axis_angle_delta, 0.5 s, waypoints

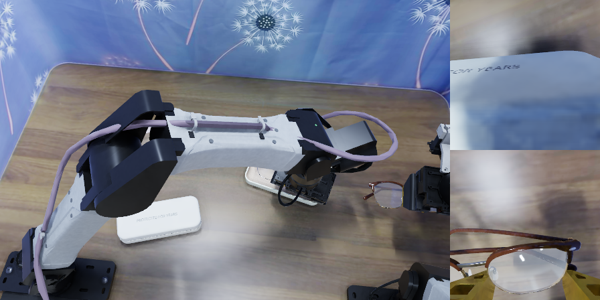R 161 -329 113, 20 -2 -98, -8 -100 0, 50. L 215 -124 37, 28 -11 -95, -33 -95 1, 50. Camera -118 -4 709, 50 5 -86, 10 -100 0

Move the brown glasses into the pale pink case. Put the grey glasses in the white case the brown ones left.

right position: 0.0 0.0 0.0; gripper: 4.6
left position: -0.2 0.4 -2.0; rotation: 0.92 0.39 0.00 2.4; gripper: 4.6
